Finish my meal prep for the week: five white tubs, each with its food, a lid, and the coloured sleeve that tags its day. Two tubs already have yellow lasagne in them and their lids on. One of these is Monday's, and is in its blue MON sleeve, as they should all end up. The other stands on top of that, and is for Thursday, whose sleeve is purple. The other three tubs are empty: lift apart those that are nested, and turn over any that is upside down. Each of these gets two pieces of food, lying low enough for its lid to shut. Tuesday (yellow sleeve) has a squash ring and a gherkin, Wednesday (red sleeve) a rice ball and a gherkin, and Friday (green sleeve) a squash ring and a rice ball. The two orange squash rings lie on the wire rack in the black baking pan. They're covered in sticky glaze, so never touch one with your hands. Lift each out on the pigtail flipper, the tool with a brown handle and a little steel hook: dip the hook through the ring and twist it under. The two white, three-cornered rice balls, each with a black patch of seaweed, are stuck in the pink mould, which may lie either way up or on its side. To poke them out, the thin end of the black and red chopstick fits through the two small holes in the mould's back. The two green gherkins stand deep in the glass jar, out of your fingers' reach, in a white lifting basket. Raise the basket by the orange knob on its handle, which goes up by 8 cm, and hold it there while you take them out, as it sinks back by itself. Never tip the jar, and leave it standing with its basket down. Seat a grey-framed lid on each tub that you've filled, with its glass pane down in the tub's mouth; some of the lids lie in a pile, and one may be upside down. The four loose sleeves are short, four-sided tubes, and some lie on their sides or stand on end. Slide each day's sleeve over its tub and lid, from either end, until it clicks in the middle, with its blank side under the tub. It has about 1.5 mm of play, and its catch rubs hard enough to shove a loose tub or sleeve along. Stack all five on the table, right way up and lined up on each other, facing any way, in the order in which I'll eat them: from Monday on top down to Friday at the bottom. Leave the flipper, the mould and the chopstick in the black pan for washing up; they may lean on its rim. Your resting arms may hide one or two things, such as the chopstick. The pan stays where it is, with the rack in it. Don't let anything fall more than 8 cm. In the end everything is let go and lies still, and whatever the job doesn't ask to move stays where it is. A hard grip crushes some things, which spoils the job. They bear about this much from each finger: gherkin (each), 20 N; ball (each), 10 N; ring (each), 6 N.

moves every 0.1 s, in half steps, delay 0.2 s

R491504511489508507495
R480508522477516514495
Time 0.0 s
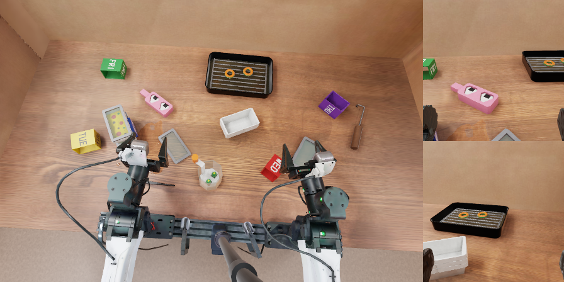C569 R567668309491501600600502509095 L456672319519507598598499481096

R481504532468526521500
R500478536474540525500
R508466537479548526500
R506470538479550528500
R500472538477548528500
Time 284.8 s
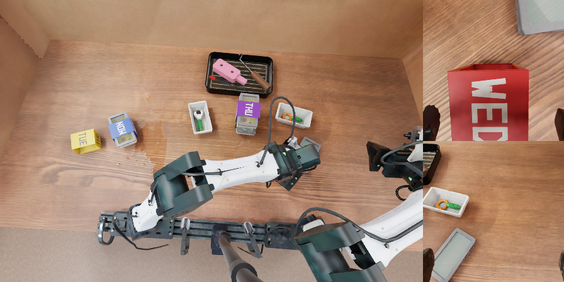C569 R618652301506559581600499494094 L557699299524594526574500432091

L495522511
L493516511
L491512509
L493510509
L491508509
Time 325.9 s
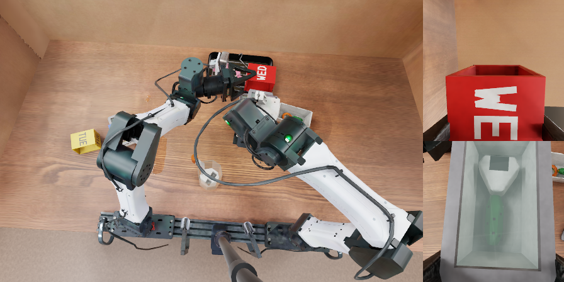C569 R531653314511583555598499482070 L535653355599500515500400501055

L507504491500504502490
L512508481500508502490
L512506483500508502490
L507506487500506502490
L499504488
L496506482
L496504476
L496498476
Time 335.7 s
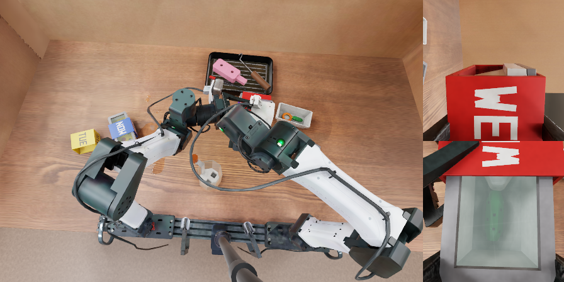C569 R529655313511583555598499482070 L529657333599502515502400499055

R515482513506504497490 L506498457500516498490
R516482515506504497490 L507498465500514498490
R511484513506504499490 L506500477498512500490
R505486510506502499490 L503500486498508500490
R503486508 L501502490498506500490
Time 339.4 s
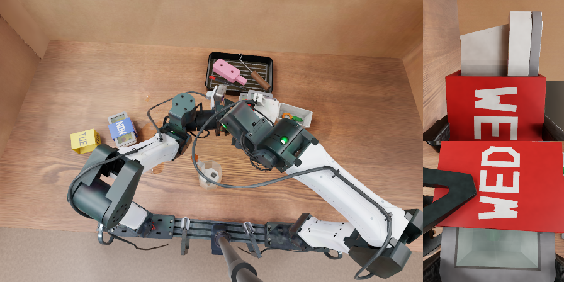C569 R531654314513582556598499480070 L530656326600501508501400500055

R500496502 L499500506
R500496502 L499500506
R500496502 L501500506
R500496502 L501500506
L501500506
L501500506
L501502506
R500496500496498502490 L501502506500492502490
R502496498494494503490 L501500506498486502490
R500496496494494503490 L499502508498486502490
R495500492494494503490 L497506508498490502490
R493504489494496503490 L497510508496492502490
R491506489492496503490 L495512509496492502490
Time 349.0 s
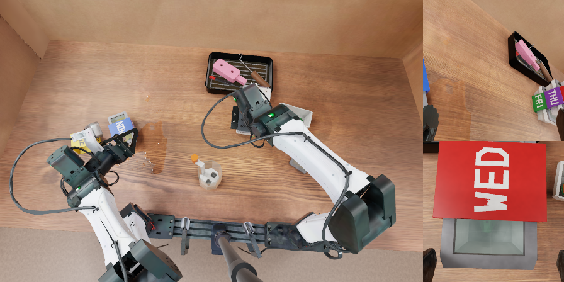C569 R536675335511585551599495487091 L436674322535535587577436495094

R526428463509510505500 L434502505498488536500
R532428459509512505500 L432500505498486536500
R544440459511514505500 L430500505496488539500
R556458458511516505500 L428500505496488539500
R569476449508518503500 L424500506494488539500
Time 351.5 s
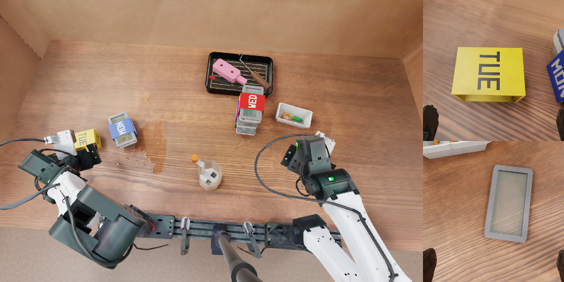C569 R576688303529582549587499450091 L393694319482566573597498525094

R511536487498506500500 L495490509
R509528489 L498496504
R507524493
R505522493498504500500
R505522491
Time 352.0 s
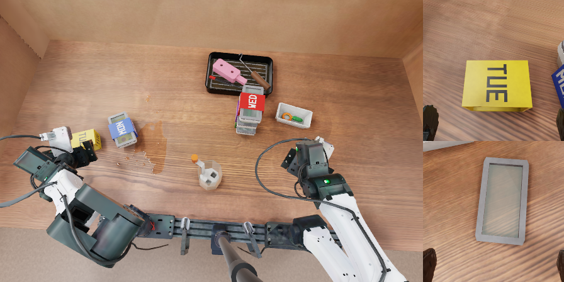C569 R579694302531582548585499447091 L392692321481565574597500525094

R505522491
R505524491498504500500
R503518492
R501512492
R501506494
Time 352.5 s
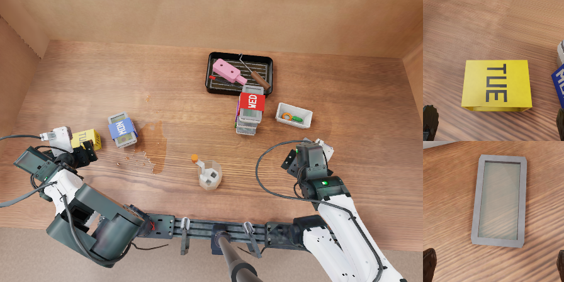C569 R579697302531582548584500445091 L392692321481565574597500524094

R502504496
R502504496
R502504496
R502504496
R502504496
R502502498
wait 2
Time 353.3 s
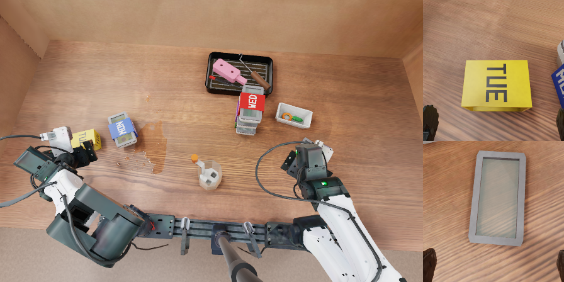C569 R580698301532582547584499445091 L392692321481565574597500524094

hold
R503526506500502500500 L499516508
R507546511500506500500 L497530512
R509558507496506500500 L499540512
R508552503494506501500 L505546506497498494500
R506540503496506500500 L510548499497496492500
R504524502 L515544490495496488500
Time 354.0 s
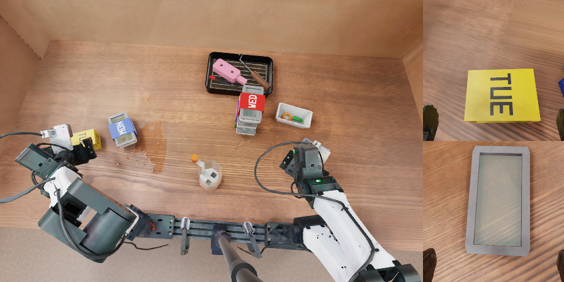C569 R581706303533582546582500442091 L389693325480562576597504522094

R504520502 L515540490495496488500
R504518504 L513536493497496490500
R504520504 L512536495497496490500
R502520502 L513536493497496490500
R502518504 L513536493495496490500
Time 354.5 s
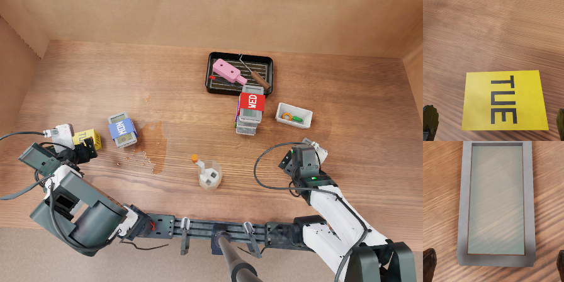C569 R582711305534583545580500440091 L389697326480562576597504522094

R502518504 L513536493495496490500
R502516502 L513534493497496490500
R498512500 L513528491497496492500
R498506500498494498500 L515526488497496490500
R496504500 L517526486497496490500
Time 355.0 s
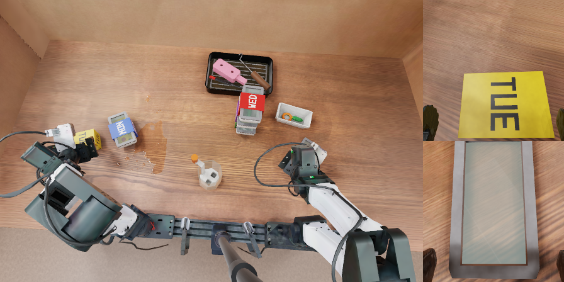C569 R583714305534583545579500439091 L388699327480563575597504522094

R496502500 L517526486497496490500
R496502500 L517526486497496490500
L513520489497496492500
L506510495
L502504498
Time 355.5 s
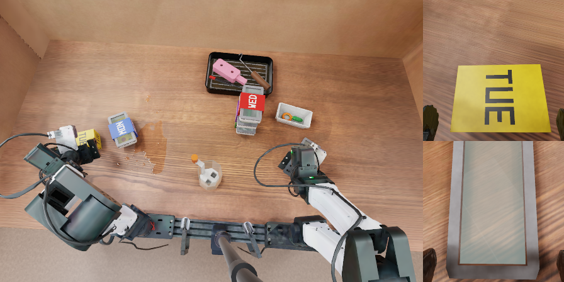C569 R583714305534582545580499440091 L390701326482564574597501524094

hold
hold
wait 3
R502508504 L500510504
R503512508 L499518506
R502516504 L501524506
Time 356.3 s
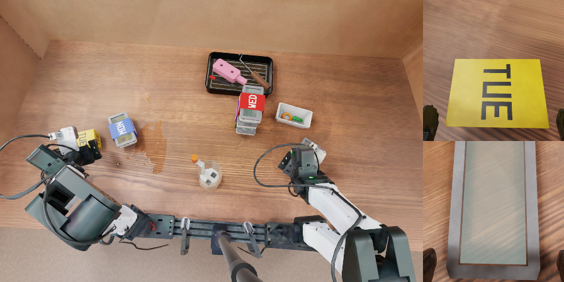C569 R582714306534582546581500441091 L390702326481564575597501524094

R504510500 L500522504
R504504498 L499518506
L499516508
L499518506
L499516506
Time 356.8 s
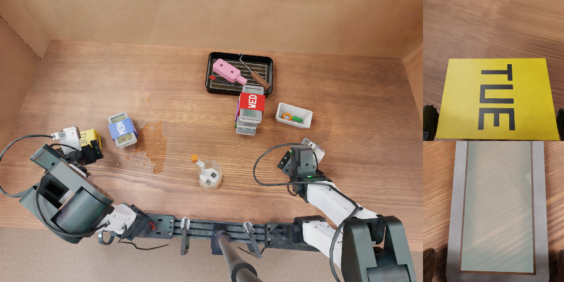C569 R582716306534583545581499441091 L390706328481564575597501524094

L498512504
L500506502
hold
hold
hold
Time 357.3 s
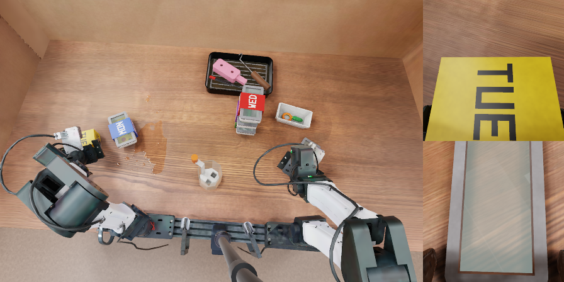C569 R583716306534583545581499441091 L390708328481564574597500524094

R500500502500500500460 L498500500500500500460
R500500500500500500460 L498500500500500500460
R500500500500500500460 L498500500500500500460
R500500500500500500460 L498500500500500500460
R500500500500500500460 L498500500500500500460
R500488504 L496486502
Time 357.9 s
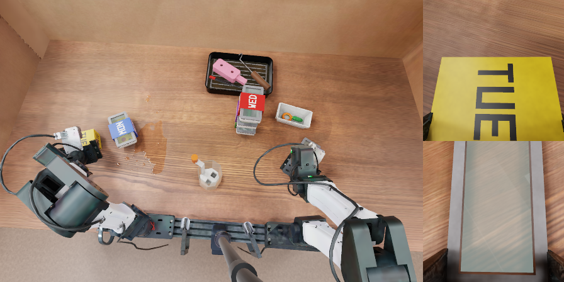C569 R583716306534583545581499441069 L390708328481564574597500524081

R501476508 L495470507
R501448512500490500490 L493470507
R502420516502480500490 L493472507
R499410528508464499490 L491474509505500506490
R496406541512454499490 L491474509505500506490
R494414537508446497490 L491474509505502506490
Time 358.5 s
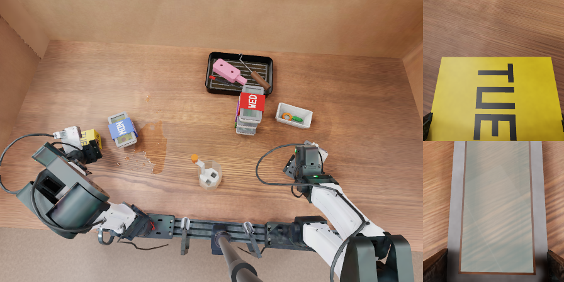C569 R584710303531585543584497446069 L390708328483566573597498524081

R489420533506440497490 L491474509505500506490
R490418537508438497490 L491476509505500506490
R490418541508436497490 L493480507505502506490
R493422549508434497490 L494490505
R496428557510434497490
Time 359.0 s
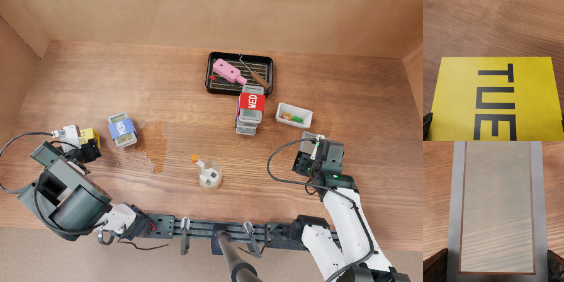C569 R585699306517586548596496473069 L389705329481565574597500524081

R498442562508434497490
R498450562508434497490
R501456566508434497490
R503460566510434497490
R505464568510436497490
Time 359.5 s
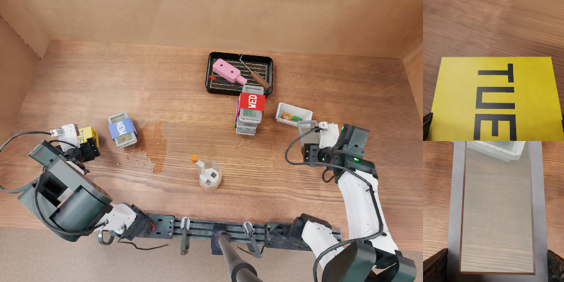C569 R588692315500587550600496508069 L389705329481564574597500524081

R505466568510436497490
R505466568510436499490
R507468568512438499490
R509468569514438499490
R509470569514438499490
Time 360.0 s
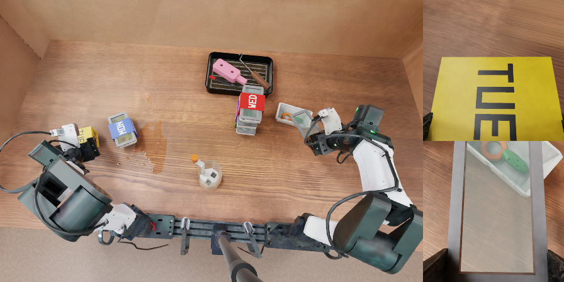C569 R591691325482588544590497543069 L389704329481564574597500524081

R509470569514438499490
R509472567514438499490
R509472567514440499490
R511474569514440499490
R511478565514444501490
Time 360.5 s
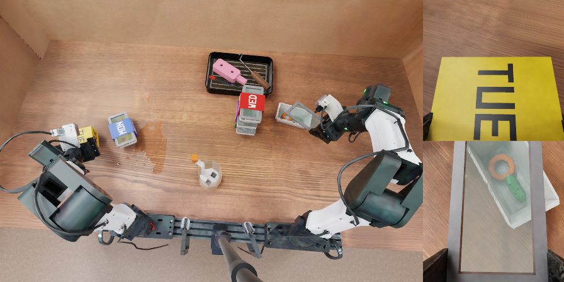C569 R594691336468589533569499572069 L389704329482564575597500523081

R508480561514448501490
R505482550514456501490
R500488542514464501490
R497494532512472503490
R495498527508478503490
